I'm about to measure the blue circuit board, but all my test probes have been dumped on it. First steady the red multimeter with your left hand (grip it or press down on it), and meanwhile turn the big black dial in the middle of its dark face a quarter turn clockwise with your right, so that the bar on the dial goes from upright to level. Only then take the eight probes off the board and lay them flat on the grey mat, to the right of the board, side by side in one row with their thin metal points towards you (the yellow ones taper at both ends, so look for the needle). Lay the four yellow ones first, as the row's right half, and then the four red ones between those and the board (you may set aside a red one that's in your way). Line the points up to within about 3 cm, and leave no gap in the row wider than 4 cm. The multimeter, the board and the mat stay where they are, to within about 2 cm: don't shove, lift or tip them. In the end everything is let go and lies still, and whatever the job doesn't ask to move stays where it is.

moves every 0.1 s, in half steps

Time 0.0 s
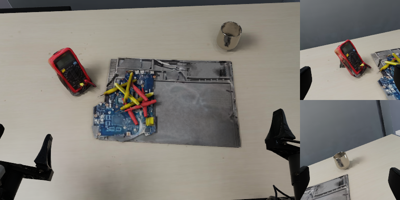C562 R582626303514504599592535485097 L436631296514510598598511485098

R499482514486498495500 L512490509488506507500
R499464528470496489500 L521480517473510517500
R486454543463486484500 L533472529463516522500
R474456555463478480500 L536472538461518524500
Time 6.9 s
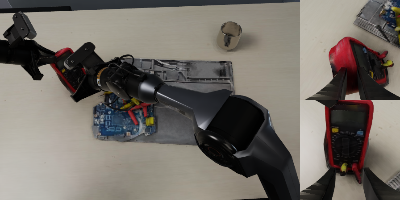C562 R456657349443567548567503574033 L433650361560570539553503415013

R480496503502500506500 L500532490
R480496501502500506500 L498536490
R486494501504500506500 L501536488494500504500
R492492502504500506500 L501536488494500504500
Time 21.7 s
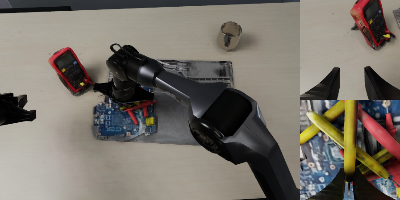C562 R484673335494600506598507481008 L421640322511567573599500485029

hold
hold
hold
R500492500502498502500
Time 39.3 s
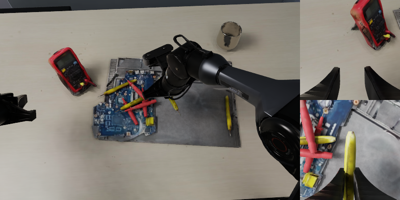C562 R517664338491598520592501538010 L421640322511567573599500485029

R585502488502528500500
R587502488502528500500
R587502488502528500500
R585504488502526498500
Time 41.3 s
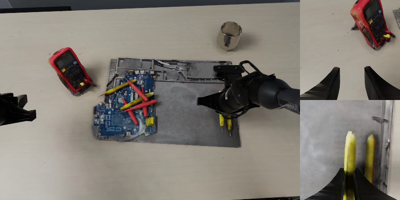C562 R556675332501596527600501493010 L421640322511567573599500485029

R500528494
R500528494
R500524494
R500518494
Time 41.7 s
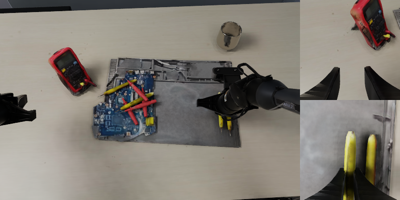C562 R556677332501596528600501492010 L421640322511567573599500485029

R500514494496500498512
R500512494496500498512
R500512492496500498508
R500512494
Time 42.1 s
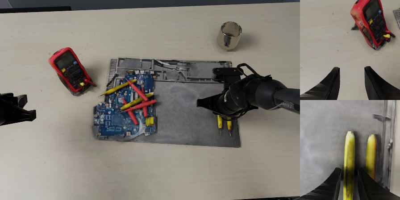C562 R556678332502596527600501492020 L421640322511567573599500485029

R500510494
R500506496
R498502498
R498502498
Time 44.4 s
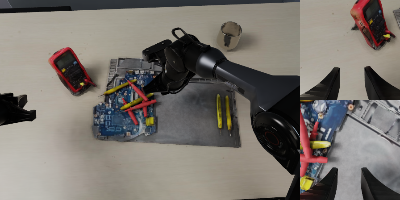C562 R514663342493598519591498542028 L421640322511567573599500485029

R419494512496474502500
R442494507496480502500
R452494506496484500500
R458492504498486500500
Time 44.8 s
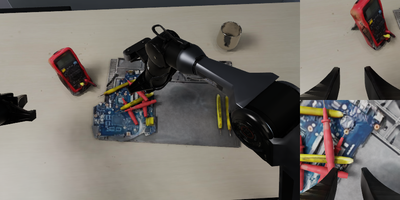C562 R504663344491598517586499552028 L421640322511567573599500485029

R460492504498486502500
R466492502498488502500
R470492503498490502500
R474492501498492500500
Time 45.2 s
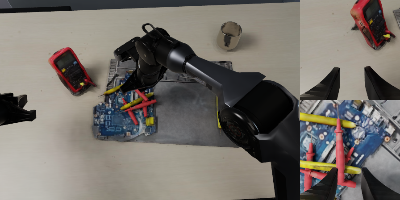C562 R499664345490598516582499557028 L421640322511567573599500485029

R478492501498492500500
R480492501498492502500
R480492501498492502500
R482492501498494502500
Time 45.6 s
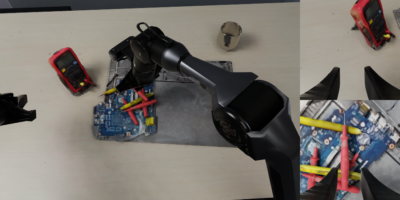C562 R496664346490598515581499559028 L421640322511567573599500485029

R486490497
R490490496
R494490496
R496490498
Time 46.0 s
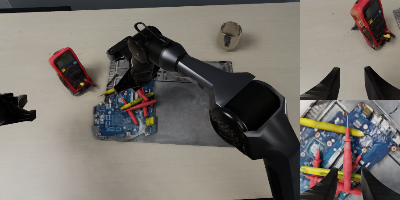C562 R495664346490598515580499560028 L421640322511567573599500485029

R496490498
R496490498
R496492498
R498496498
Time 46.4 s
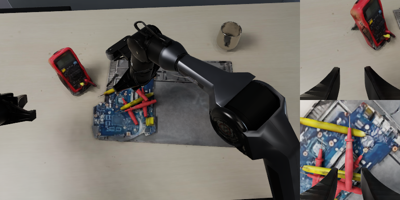C562 R494663346489598514580500560028 L421640322511567573599500485029

hold
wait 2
R502520498492498492500
R504542496485498485500
R504556494487498487500
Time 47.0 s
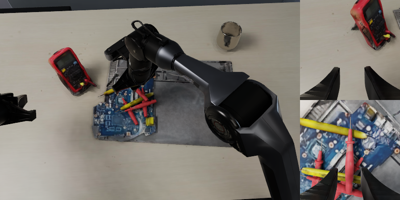C562 R494666346492599510579500561028 L421640322511567573599500485029

R506560492490500492500
R502546496
R498536500
R498528500
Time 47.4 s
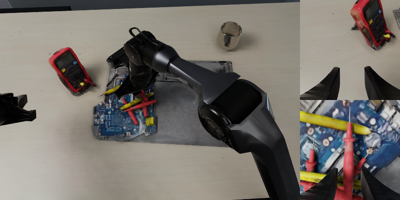C562 R495673345495600507579500561028 L421640322511567573599500485029

R498522500
R498516500
R498512500
R498510500
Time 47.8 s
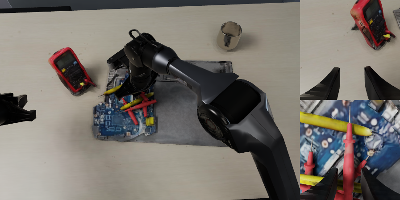C562 R495674345495600507579500561028 L421640322511567573599500485029

R498508500
R498508500500500500478
R500506498500500500478
R500504498500500500490
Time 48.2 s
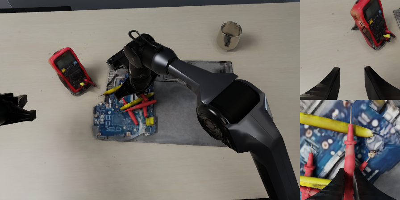C562 R494674345495600507579500561009 L421640322511567573599500485029

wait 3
R502496500
R502490500
R500474498502500500500
R500458498504500502500
R500438500508500506500
R500424502512500511500
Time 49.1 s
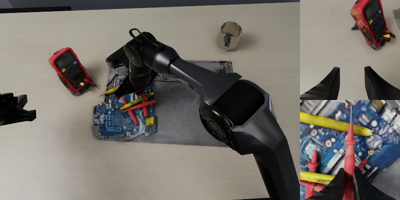C562 R494670345493599510579500561009 L421640322511567573599500485029

R500440502510500508500
R502462504506500504500
R502478506
R502484506
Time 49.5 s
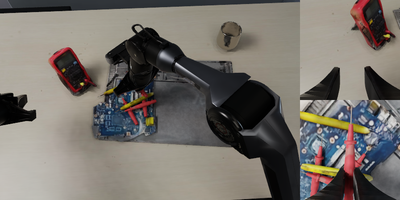C562 R494666345491599512579500561009 L421640322511567573599500485029

R500484506
R500484506
R500484506
R500486504
R502490504
R502494504
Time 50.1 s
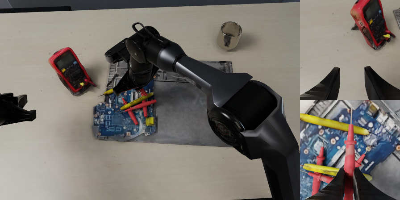C562 R494664345490599513579500562009 L421640322511567573599500485029

R502498502
hold
hold
hold
R520502507500486500500
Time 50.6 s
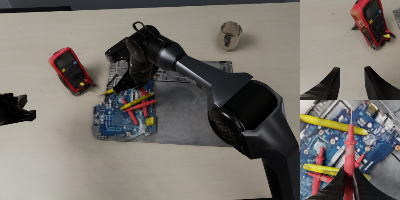C562 R494664345490599513578500562009 L421640322511567573599500485029

R537502514498470498500
R553504518498456498500
R555504520498452498500
R555506516498450500500
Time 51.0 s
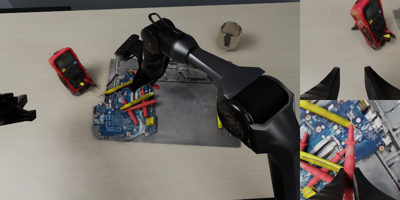C562 R503664349488599510563500578009 L421640322511567573599500485029

R553506516500450500500
R553506514500450500500
R551506516500450500500
R551504516500452502500
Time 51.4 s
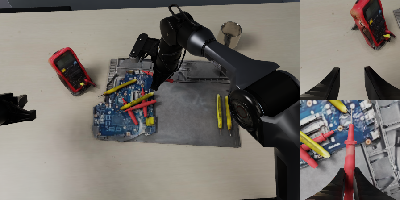C562 R511664353486599506539500592009 L421640322511567573599500485029

R553506514500452502500
R553508512500450502500
R553510512500450502500
R548522510498450502500
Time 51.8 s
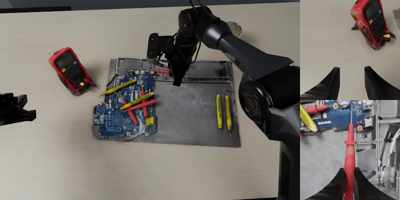C562 R520664357483598504513498599009 L421640322511567573599500485029

R544532508498450502500
R530550501498452502500
R518560497498456502500
R508554492498468502500
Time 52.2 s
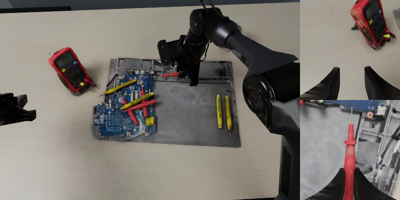C562 R526669358481598499487499599009 L421640322511567573599500485029

R500548494498482502500
R498540496498492502500
R498538498
R498536496
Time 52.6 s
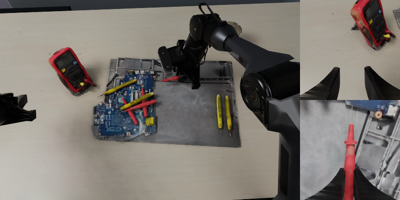C562 R526674358481598498480498598009 L421640322511567573599500485029

R498532496
R498532496
R498532496
R498534494
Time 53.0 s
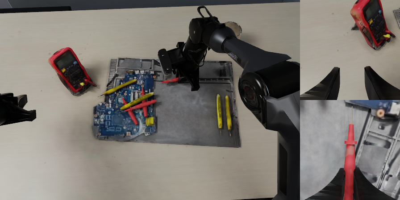C562 R526676358481598498480498598009 L421640322511567573599500485029

R498528494
R498522494
R498516494498502502512
R498516494498502502512
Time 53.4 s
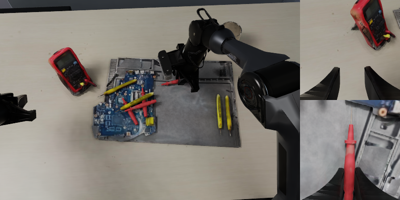C562 R526678358480598498481498598016 L421640322511567573599500485029

R498516494498502500508
R498512496
R500508496
R500506496
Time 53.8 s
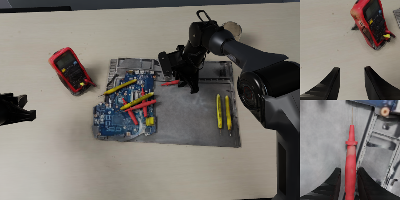C562 R526679358480598498481498598020 L421640322511567573599500485029

R498504498
R500504498
R500504498
R500502498
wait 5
R498474498498502500500
R498444498498506502500
R488422499498520504508
R476402503502532506508
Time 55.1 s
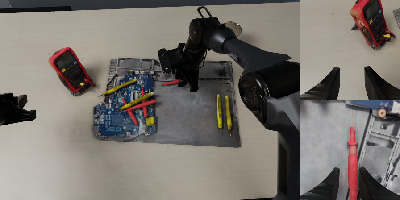C562 R526674357480598497488501599025 L421640322511567573599500485029

R450414504504542506505
R428436501502544508500
R414458496502544508500
R412470494500544508500
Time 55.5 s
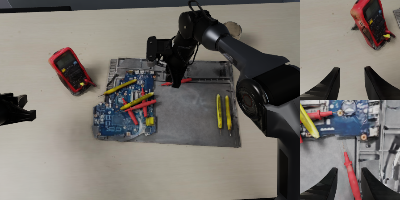C562 R515667356477597502513501599028 L421640322511567573599500485029

R410478496500544510500
R410482500500544510500
R410484504501546512500
R410482504501546512500
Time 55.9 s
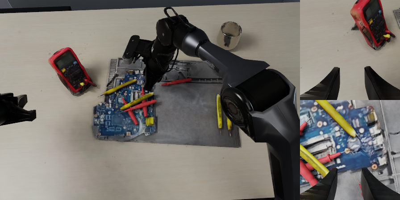C562 R501667354475597505537505593028 L421640322511567573599500485029

R440480507504532510500
R444480507504528508500
R448480510504524508500
R446480510504526508500
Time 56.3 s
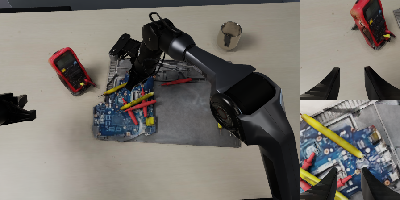C562 R493667353473596508551507586028 L421640322511567573599500485029

R460480508504518508500
R466480508504514506500
R469480511506512506500
R469480511506512506500
